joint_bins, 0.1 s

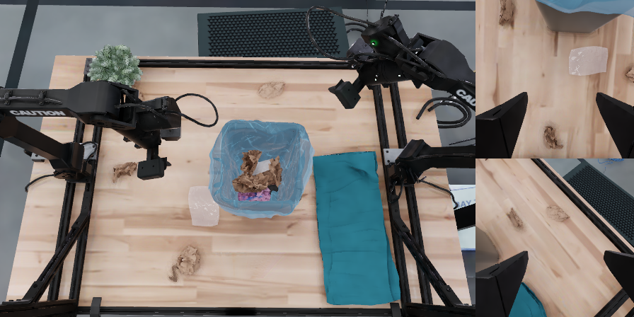R joints -39 63 67 -59 -1 -1, 176 -246 249, 36 45 -82, 78 -62 0, 79. L joints 2 76 76 -71 0 -3, -1 176 216, 1 -30 -95, -100 -6 1, 70. Camera -298 11 1019, 32 0 -95, 1 -100 1

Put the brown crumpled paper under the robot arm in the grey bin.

128 128 128 128 128 128 254 131 116 110 123 128 127 225
